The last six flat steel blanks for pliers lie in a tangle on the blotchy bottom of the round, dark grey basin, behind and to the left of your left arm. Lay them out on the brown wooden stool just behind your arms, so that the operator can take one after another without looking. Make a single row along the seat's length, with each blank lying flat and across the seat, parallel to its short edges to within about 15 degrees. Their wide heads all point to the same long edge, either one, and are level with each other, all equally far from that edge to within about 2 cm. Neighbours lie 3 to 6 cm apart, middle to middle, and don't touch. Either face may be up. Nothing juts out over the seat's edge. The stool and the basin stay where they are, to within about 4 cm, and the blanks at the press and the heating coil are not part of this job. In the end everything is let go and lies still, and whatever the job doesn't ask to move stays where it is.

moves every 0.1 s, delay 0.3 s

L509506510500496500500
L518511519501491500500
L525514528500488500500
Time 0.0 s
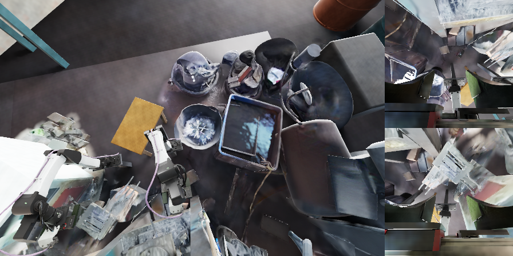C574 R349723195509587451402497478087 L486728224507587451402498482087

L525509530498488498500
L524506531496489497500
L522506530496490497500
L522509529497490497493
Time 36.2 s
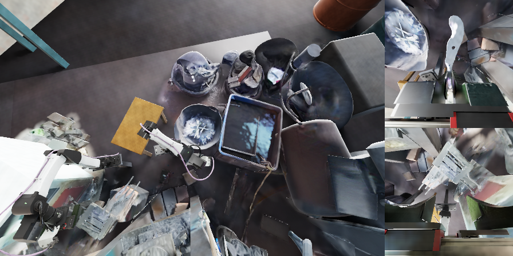C574 R349723195509587451402497478087 L505780268528596492483497401011

L462502478499512500490
L461502479499512500490
L460502483499511499490
L460502487500511499490
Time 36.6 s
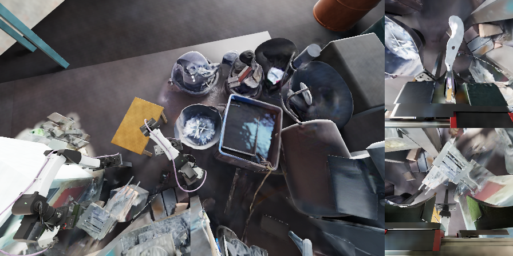C574 R349723195509587451402497478087 L493780254523596484458495409011

L460502490500511499490
L460502494500510498490
L460502496500510498490
L460502498500510498490
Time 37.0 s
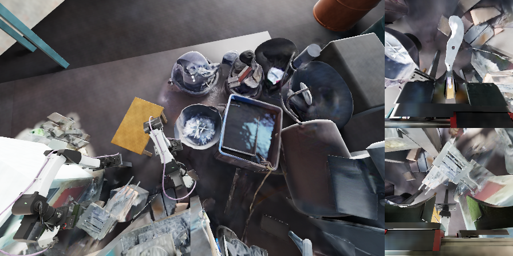C574 R349723195509587451402497478087 L480780247519596479443494418011

L461502502500510498490
L461502505500511498490
L461502507500511498490
L462502510500511498490
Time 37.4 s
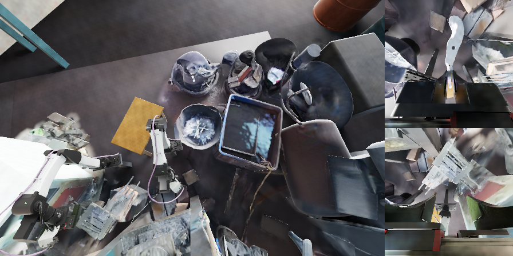C574 R349723195509587451402497478087 L464780242514596476427493431011

L463502513499511498490
L464502514499510498490
L465502518499510498490
L466502520499510497490
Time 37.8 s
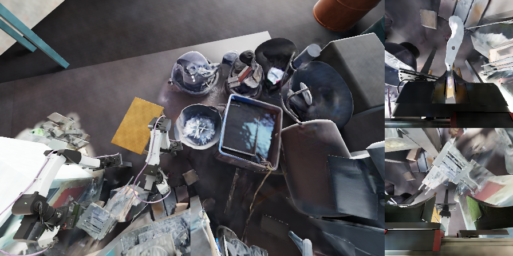C574 R349723195509587451402497478087 L450780243509596474417493445011

L468502522499510497490
L470502525499511497490
L472502526499511498490
L474501527498510498490
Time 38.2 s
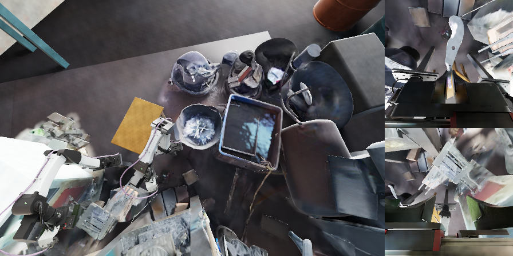C574 R349723195509587451402497478087 L436781248504596472408492461011

L476501529498510498490
L478501531498511498490
L480501532498511498490
L483500533498511499490
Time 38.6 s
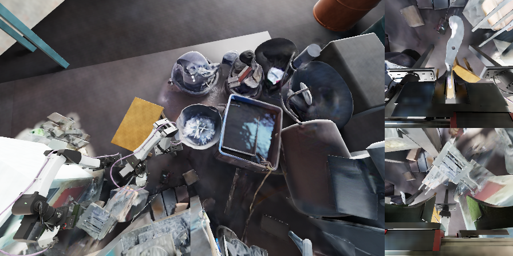C574 R349723195509587451402497478087 L424781257499596473403493479011

L484500535497512499490
L488499530497510499490
L490500531497513499490
L491500532497515500490
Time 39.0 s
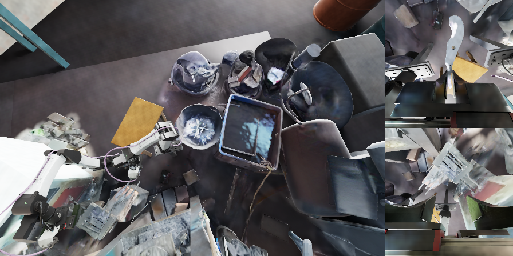C574 R349723195509587451402497478087 L415782268494596474400493498011

L491500536497519501490
L491501537497520501490
L491503537497521501490
L490504537498521501490
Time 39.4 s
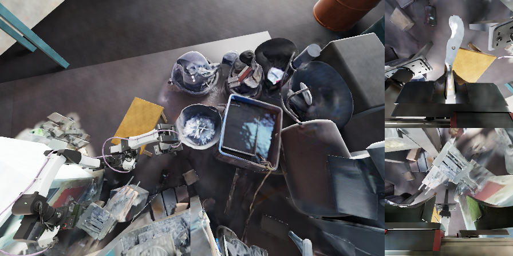C574 R349723195509587451402497478087 L409782281489596476402493518011

L488505537498521503490
L485506538499522505490
L483507539499523506490
L482508540500524506490
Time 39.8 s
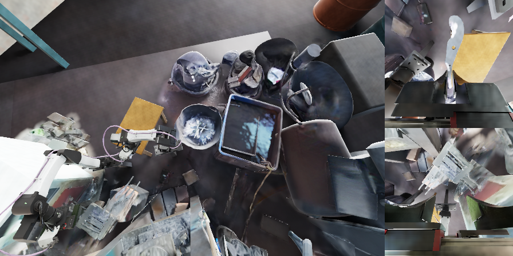C574 R349723195509587451402497478087 L408784294486597479410497544011

L482510541500524506490
L482510543501525506490
L481510544502526507490
L481511545503526507490
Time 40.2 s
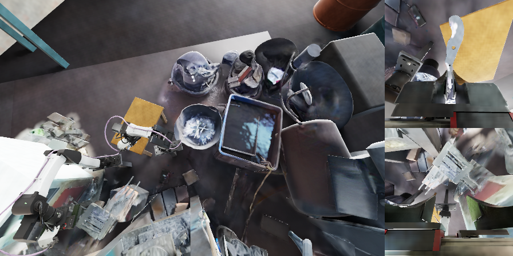C574 R349723195509587451402497478087 L405787307482597483424497565011

L481512546504527506490
L481513548505527506490
L482514548505527506490
L482514549505528506490
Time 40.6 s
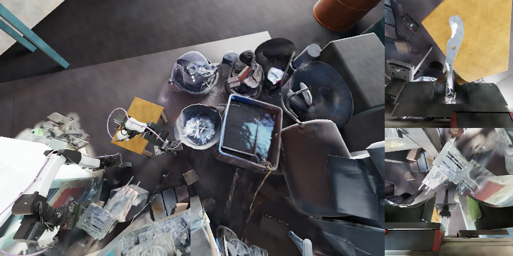C574 R349723195509587451402497478087 L402792319479597488443498582011

L483515549505528505490
L483516549506529505490
L484519547506529505490
L486520547506529504490
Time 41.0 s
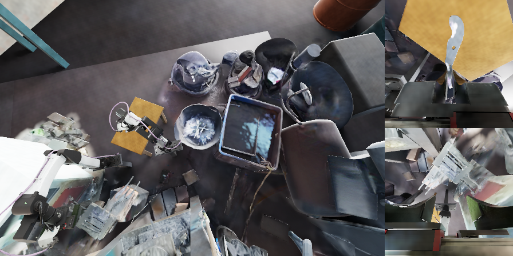C574 R349723195509587451402497478087 L399799332477597495467497595011

L488513536505521505490
L489512533506520505490
L490512529506519505490
L490515529505519504490
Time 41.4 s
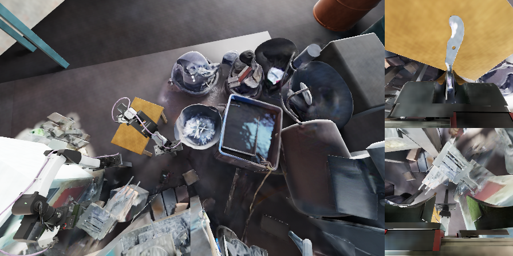C574 R349723195509587451402497478087 L395807343478597503493496600011

L492511525505514503490
L493509521505512504490
L493507518505510504490
L494508517505510504490
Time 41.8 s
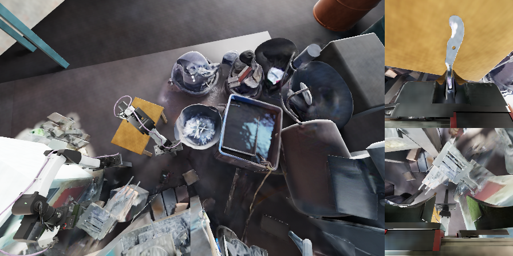C574 R349723195509587451402497478087 L394812350479597508510494599011

L495509516504509503490
L496508516504509503490
L496507516504508503490
L496507516505508503490
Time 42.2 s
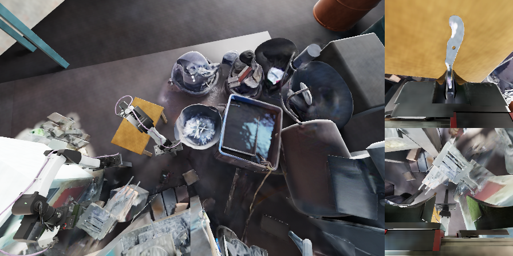C574 R349723195509587451402497478087 L393815352479597510518493598011

L495506516505507503490
L495503514505506503490
L496501513504504503490
L496499512504503503490
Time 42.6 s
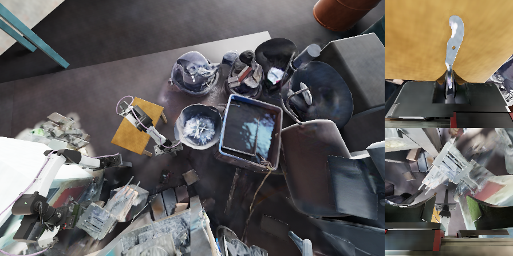C574 R349723195509587451402497478087 L393818353480597512523493597011

L496499512504503503490
L497499511504503503490
L497499511504503503490
L498499510503502502490
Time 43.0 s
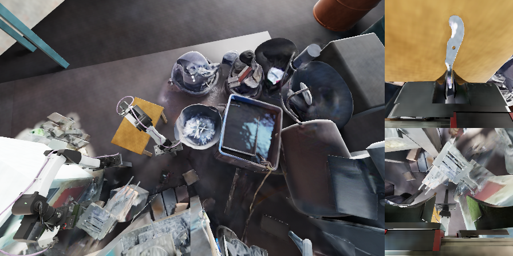C574 R349723195509587451402497478087 L392819354480597512525493597011

L498499506
L499500503
hold
hold
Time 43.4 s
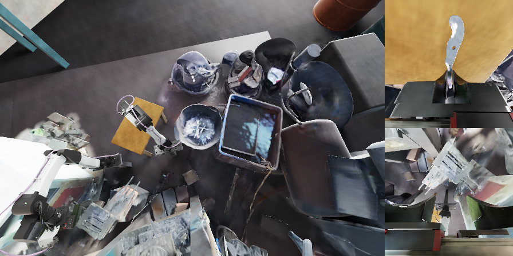C574 R349723195509587451402497478087 L392819357479596516527490596011

hold
hold
hold
hold
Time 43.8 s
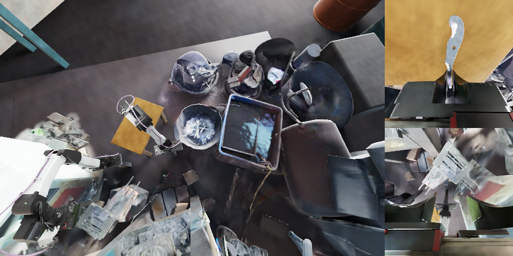C574 R349723195509587451402497478087 L391819357478596516527490596011

hold
L500506501501500500490
L500512504503501500490
L500518506504501500490
L500521506505501500490
L502516502504501500490
L504510499
L504505496
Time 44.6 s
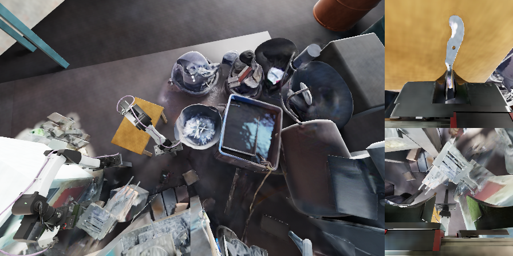C574 R349723195509587451402497478087 L390822359478596519528488595011

L503504496
L504504494
L505504493
L505504494
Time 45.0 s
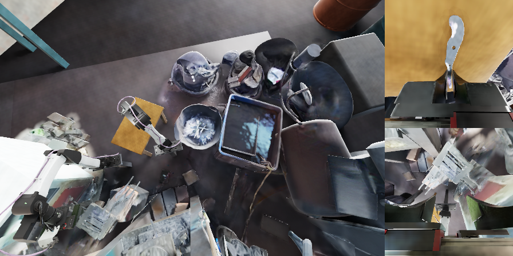C574 R349723195509587451402497478087 L390824361477595522529485595011

L503502496
L500501499
L499502500
L500504500
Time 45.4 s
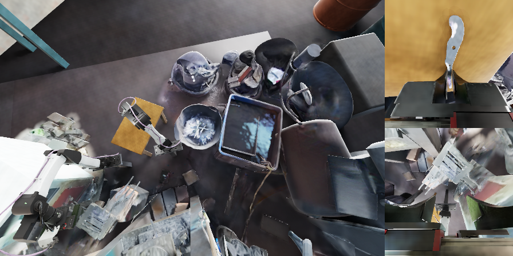C574 R349723195509587451402497478087 L392826360479595522529485594011

L500505500
L501505499499500499514
L501505499499499499512
L501505499499499499511
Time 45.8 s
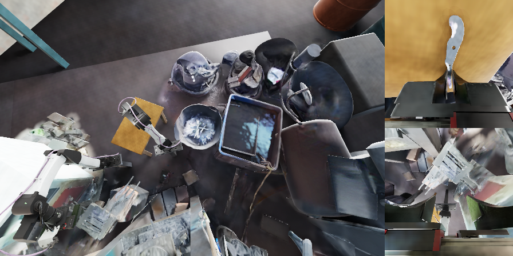C574 R349723195509587451402497478087 L391826360478595522529484594011

L500506495497499500500
L500506495497499500500
L500506494497499500500
L500499495497499500500
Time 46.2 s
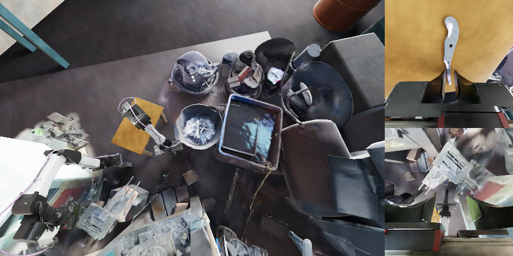C574 R349723195509587451402497478087 L392826361479595525530482594022

L500491495497499500500
L500469495497499500500
L500447495497499500500
L498447498
L495454502
L498472499
L503484495
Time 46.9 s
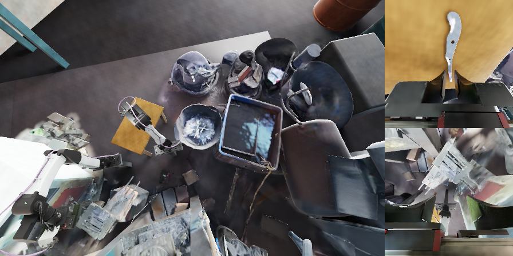C574 R349723195509587451402497478087 L392822360481596522529484594022

L502485496
L499484499
L496486502
L496491503
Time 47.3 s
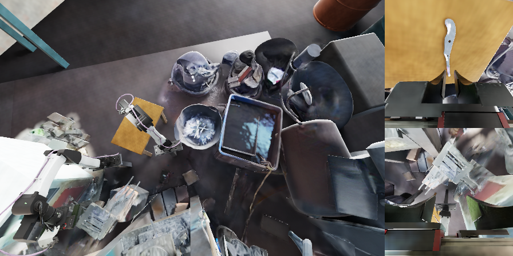C574 R349723195509587451402497478087 L392816360480596521529485594022

L498497502
hold
hold
hold
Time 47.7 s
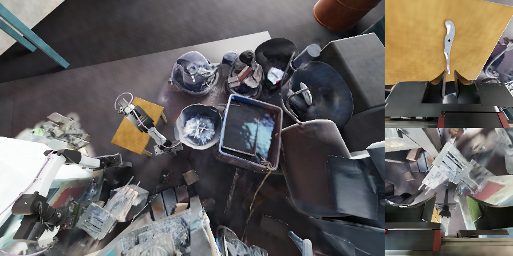C574 R349723195509587451402497478087 L391812360479595522529484594022

hold
L501490491500492500500
L503479481500485500500
L505474468500478500500
L509476458499474499500
L513486451497473497509
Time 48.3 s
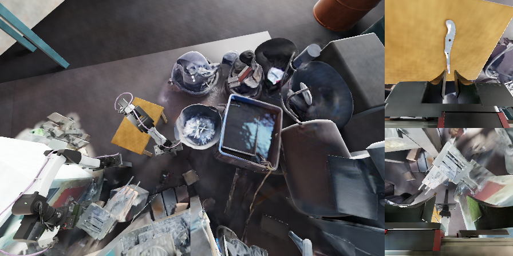C574 R349723195509587451402497478087 L391811360478595522527484595022

L516492450496473496509
L516494450496473496506
L515494450496472496500
L514494450497472496500
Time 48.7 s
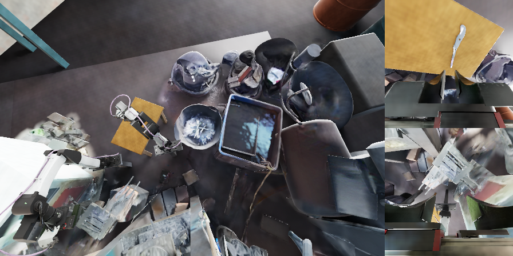C574 R349723195509587451402497478087 L391800349470594518505482598028

L515495450497473496500
L517496449496473495500
L518497450496474495500
L518498450496474495500
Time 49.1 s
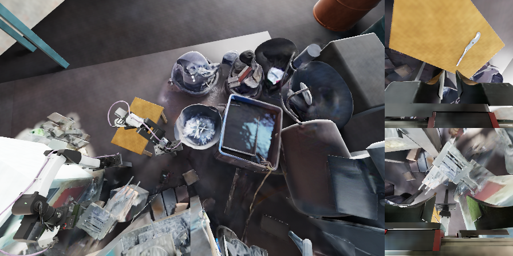C574 R349723195509587451402497478087 L394794332466594508475483595031

L519500450497474495500
L520500450497474494500
L520500451497474494500
L520502452497477494500
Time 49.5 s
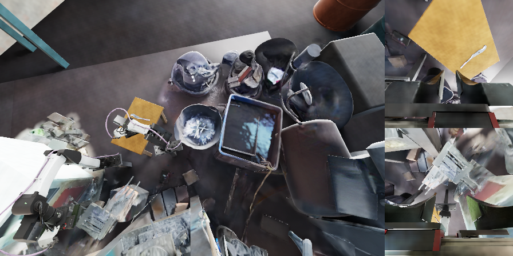C574 R349723195509587451402497478087 L396790319465594499454483587031

L521503453497480494500
L521504455498482494500
L521505456498484494500
L522506456499486493500
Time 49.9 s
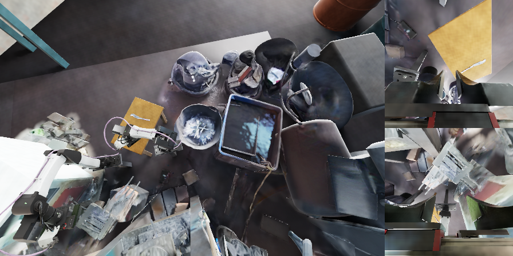C574 R349723195509587451402497478087 L399786304467594490432484572031

L523507457499488493500
L524507459500489493500
L524508463501490494500
L524508465502490494500
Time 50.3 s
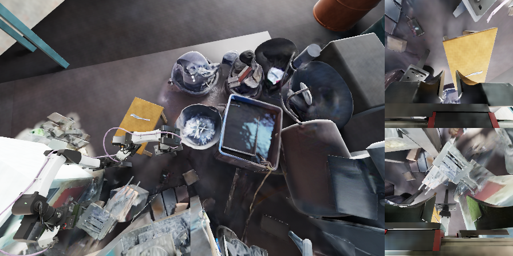C574 R349723195509587451402497478087 L403784288470594481417485554031

L526509467502491495500
L527509469503491495500
L527509470503491496500
L529509473504491497500
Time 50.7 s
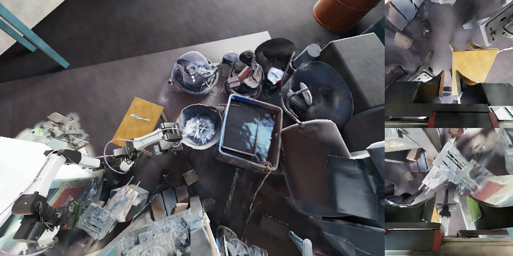C574 R349723195509587451402497478087 L409783272477594474408488538031

L530509474504491497500
L530509476504491498500
L532509479504492499500
L533509481504492499500
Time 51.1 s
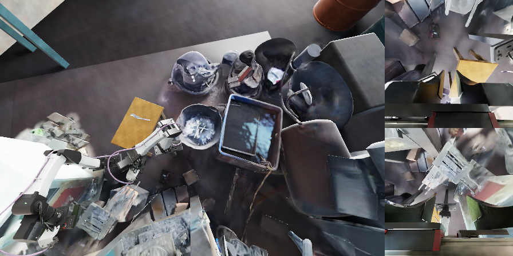C574 R349723195509587451402497478087 L418783259484594470403490521031

L533509482504492500500
L535509485504492500500
L536509487504491500500
L536509489504491500500
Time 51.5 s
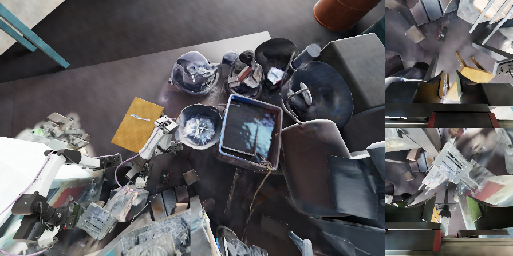C574 R349723195509587451402497478087 L430783249491594468400491503031

L537509493504492501500
L538509495504491501500
L537509496503491501500
L537508500503492502500
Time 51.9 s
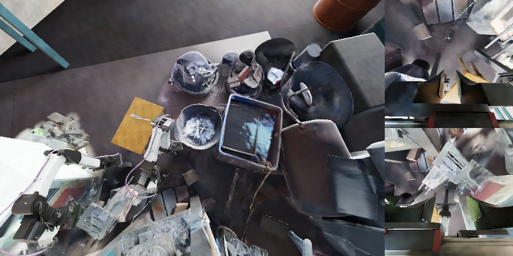C574 R349723195509587451402497478087 L445784244498595468401492485031

L537508502503492502500
L537508503503492502500
L536508507502492503500
L536508509502491503500
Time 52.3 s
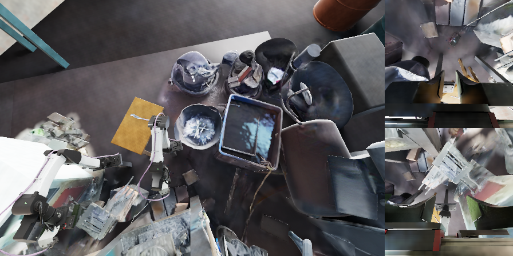C574 R349723195509587451402497478087 L462784242505595469406494466031

L536508510502491503500
L534508513502492503500
L533508516501492503500
L532508517501492503500
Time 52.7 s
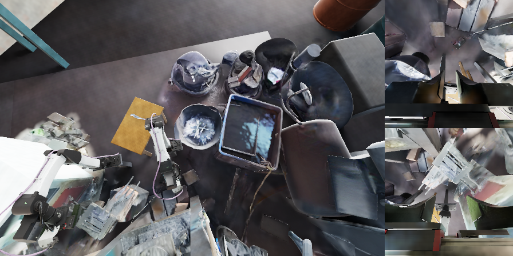C574 R349723195509587451402497478087 L475784245510595470413494452031

L530507520501491503500
L529507522501491504500
L528507523500491504500
L526507526500492504500
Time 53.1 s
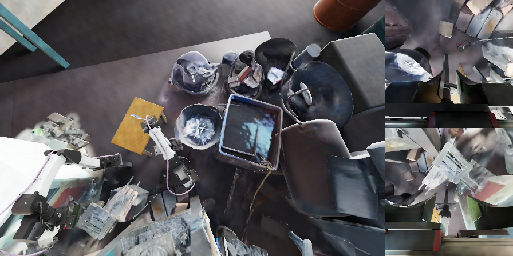C574 R349723195509587451402497478087 L488784252515595473422495438031

L524506527499492503500
L523505528499492503500
L520506530499492503500
L518506532498491503500
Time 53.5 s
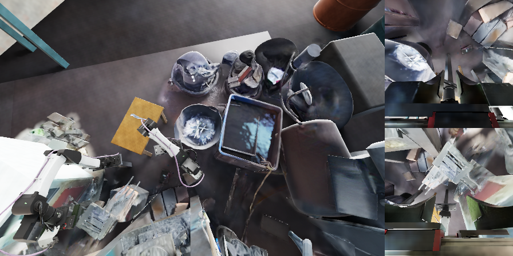C574 R349723195509587451402497478087 L499784262520595477434496425031

L517505532498491503500
L514505533498491503500
L513506533498492503500
L512505533497492502500
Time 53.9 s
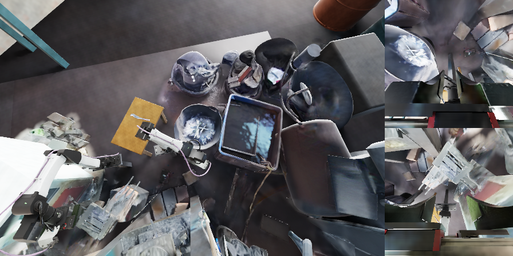C574 R349723195509587451402497478087 L507784276524595482449496414031

L511505534497492501500
L511506535497491501500
L512507535497491500500
L512509535497491500500
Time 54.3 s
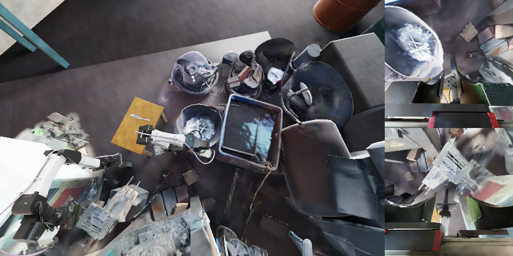C574 R349723195509587451402497478087 L511786292525596488466497406031

L513510536496491499500
L516511536497491498500
L518513537497491496500
L519515537498491496500
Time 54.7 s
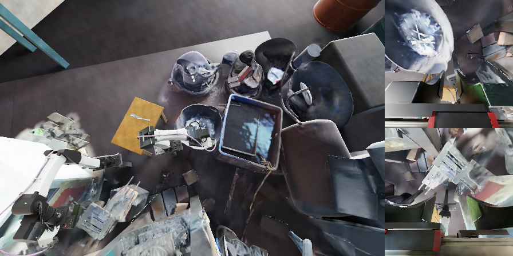C574 R349723195509587451402497478087 L510787304524597492481496402031

L519516538498490495500
L520519539499489495500
L521522539499489495500
L521524539499489495500
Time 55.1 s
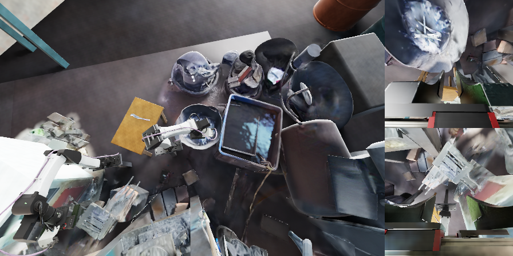C574 R349723195509587451402497478087 L511791318523597495497495400031

L520527538500488495500
L519529538500487495500
L518531537500486495500
L518535536501482495500
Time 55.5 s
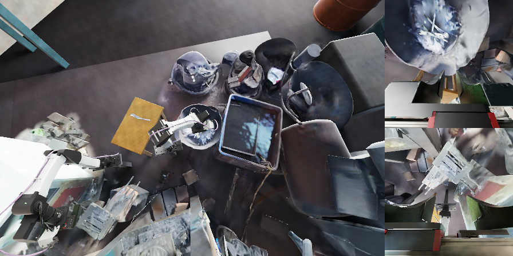C574 R349723195509587451402497478087 L513797330524597498512495401031

L517538533502479495500
L515542528502477496500
L513546525502475497500
L509550520502473497500
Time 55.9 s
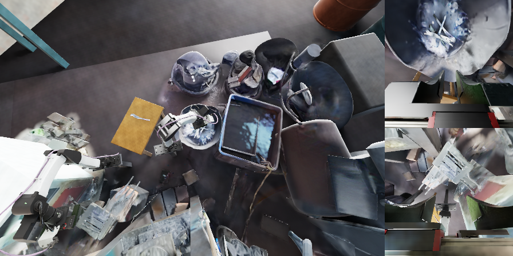C574 R349723195509587451402497478087 L515806340524597502527495404031

L506553515502472498500
L503554510502472498500
L501555507502471499500
L500555505502471499500
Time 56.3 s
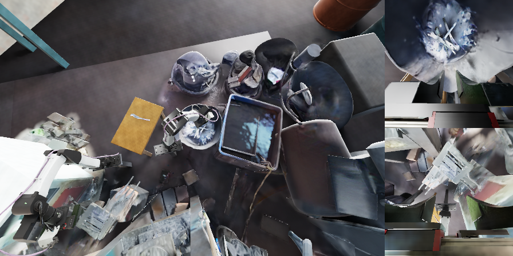C574 R349723195509587451402497478087 L517818347524597509548496413031

L500555503502471498500
L499555502502471498500
L497555501502471499500
L497552500502473499500
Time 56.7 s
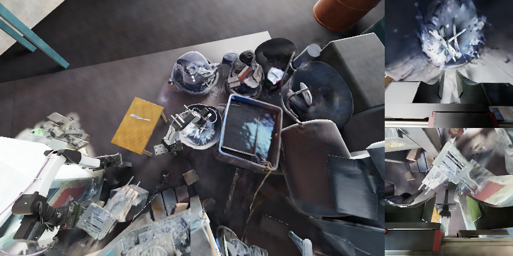C574 R349723195509587451402497478087 L516832350519597516570498428031

L498546500502476499500
L502538502503479498500
L505526504503486497500
L505523503503490497500
